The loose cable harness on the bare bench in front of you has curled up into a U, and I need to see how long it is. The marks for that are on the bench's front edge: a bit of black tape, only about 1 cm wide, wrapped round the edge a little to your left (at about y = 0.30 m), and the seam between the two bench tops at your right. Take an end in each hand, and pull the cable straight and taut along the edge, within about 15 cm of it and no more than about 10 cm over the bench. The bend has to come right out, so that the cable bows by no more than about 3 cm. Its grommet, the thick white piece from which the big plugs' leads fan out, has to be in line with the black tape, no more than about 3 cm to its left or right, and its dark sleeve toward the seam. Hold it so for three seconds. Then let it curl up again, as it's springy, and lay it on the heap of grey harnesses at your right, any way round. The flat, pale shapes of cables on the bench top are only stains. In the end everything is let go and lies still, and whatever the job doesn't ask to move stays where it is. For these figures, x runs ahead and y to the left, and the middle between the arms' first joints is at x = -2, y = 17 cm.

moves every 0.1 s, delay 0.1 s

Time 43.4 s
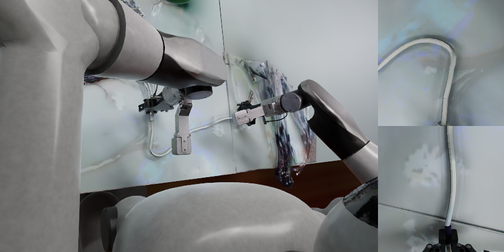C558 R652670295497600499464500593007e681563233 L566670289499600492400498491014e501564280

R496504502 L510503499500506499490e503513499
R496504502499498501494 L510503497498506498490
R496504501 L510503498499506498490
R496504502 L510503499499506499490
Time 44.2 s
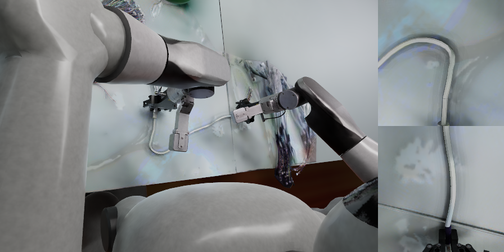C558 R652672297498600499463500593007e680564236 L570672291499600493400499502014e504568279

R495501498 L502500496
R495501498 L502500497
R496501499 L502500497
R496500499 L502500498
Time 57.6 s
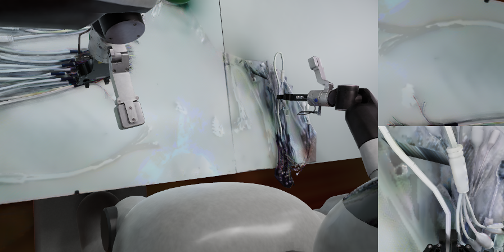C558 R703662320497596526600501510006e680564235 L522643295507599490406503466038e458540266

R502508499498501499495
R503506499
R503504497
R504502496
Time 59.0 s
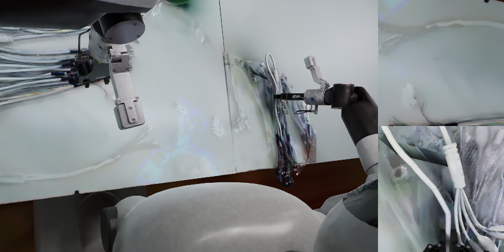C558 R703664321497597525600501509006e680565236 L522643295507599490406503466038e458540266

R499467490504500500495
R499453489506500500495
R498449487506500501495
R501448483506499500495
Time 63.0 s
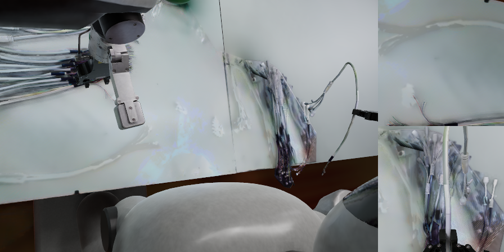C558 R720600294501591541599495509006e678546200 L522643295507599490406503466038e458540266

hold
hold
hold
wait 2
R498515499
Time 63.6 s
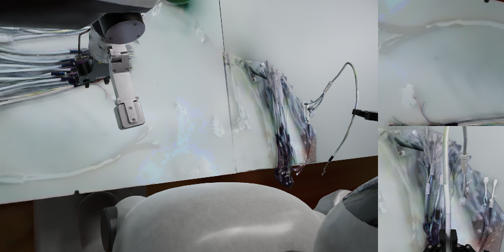C558 R720600294501591541599495509006e678546200 L522643295507599490406503466038e458540266

R497530498499500501495
R496527498
R494526499
R491532500499499502495
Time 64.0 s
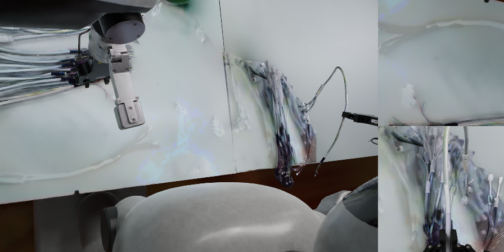C558 R720609294501592540600495508006e679548199 L522643295507599490406503466038e458540266

R493524499
R486520502499500502495
R478524504499500503495
R482519502
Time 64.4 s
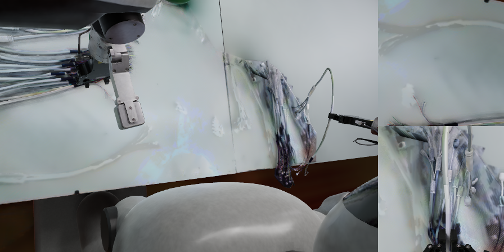C558 R716619294499592539600498509006e679551199 L522643295507599490406503466038e458540266

R486520506499500502495
R485527512498500502495
R485523511498499503495
R489522514
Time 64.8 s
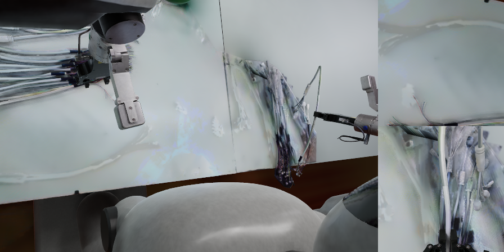C558 R710628297496593537600501509006e680553202 L522643295507599490406503466038e458540266

R494525519499501502495
R492522517
R494522518498500501495
R496527520
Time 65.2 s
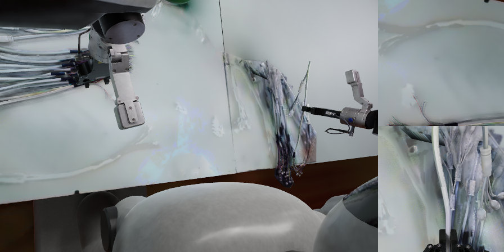C558 R707638304494593535600503508006e682557211 L522643295507599490406503466038e458540266

R495523517498500501495
R496524515497500502495
R497528518496501501495
R497524513496501500495
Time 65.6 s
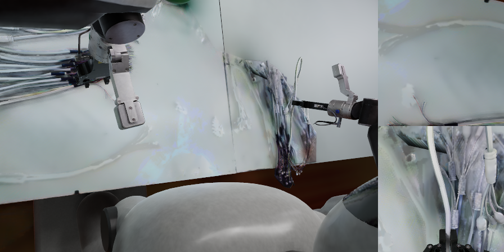C558 R705649312493594532600505507006e682560221 L522643295507599490406503466038e458540266

R497522510496500501495
R500522508496501501495
R497521507497501501495
R499515504
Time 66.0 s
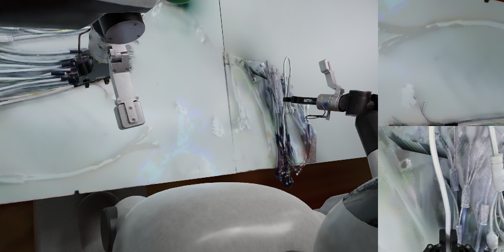C558 R704656316492596528600506506006e682562230 L522643295507599490406503465038e458540266

R500513502498500500495
R500511502497500500495
R498510502
R499509501
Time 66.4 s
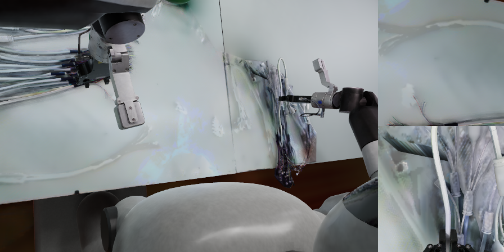C558 R704660318492596526600507506006e681564234 L522643295507599490406503465038e458540266

R500509500498501500495
R500509500
R499508501498500501495
R500506500
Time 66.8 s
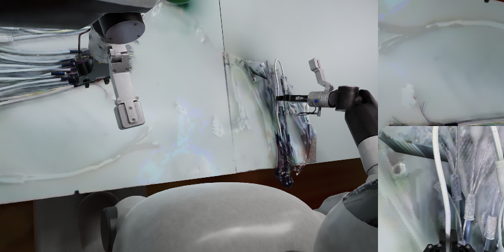C558 R704664319491597524600508505006e680565237 L522643295507599490406503465038e458540266

R500503500
R500502499
R500501498
R500501498
R500501498
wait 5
R500500500500500500521
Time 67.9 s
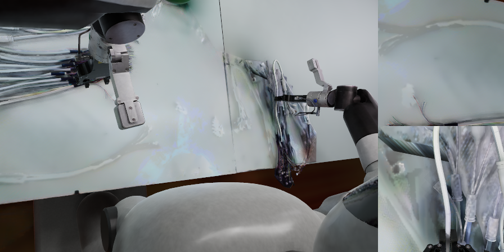C558 R704664319491597524600508506006e679566239 L522643295507599490406503465038e458540266

R500500500500500500521
R500500500500500500516
hold
R500487498501500499500
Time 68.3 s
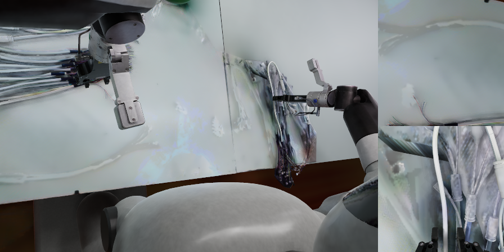C558 R704664319491597524600508506025e680565238 L522643295507599490406503465038e458540266

R501474496503500499500
R502461497505501499500
R502457495505501498500
R502453495507499497500
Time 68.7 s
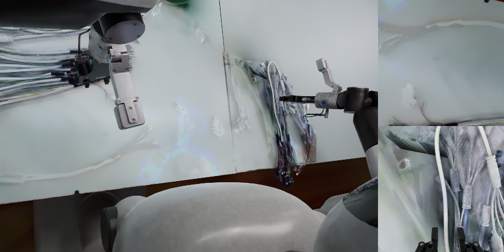C558 R704652316493596527600505505025e681562228 L522643295507599490406503465038e458540266

R504452494508499496500
R506452493508498495500
R508452493508497494500
R504471496506499497500
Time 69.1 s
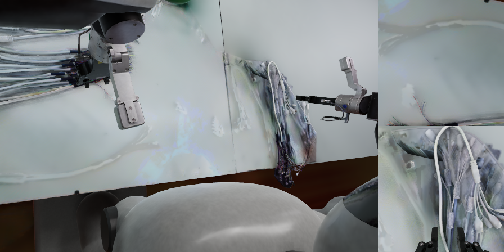C558 R706636313498593536600499509025e682559217 L522643295507599490406503465038e458540266

R501490499
R499498501
R500499502e500496502
hold
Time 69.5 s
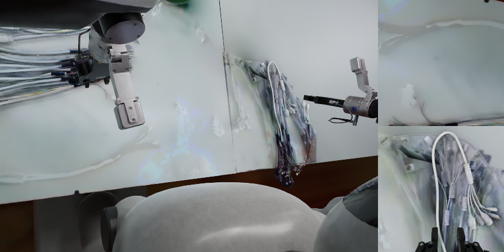C558 R706630312499592539600497509025e682558212 L522643295507599490406503465038e458540266

hold
hold
hold
hold
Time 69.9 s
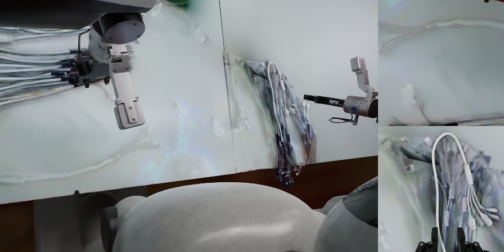C558 R707631312500592539600497509025e682557212 L522643295507599490406503465038e458540266

hold
hold
hold
hold
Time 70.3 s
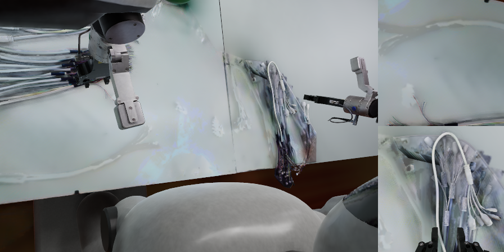C558 R707631312499592539600497509025e682557212 L522643295507599490406503465038e458540266

hold
hold
hold
hold
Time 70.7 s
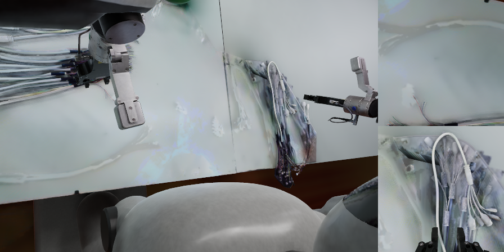C558 R707631312499592539600497509025e682557212 L522643295507599490406503465038e458540266

hold
hold
hold
hold
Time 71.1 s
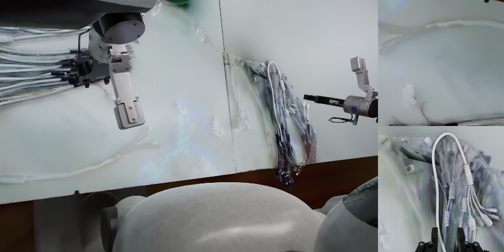C558 R707631312499592539600497509025e682557212 L522643295507599490406503465038e458540266

done
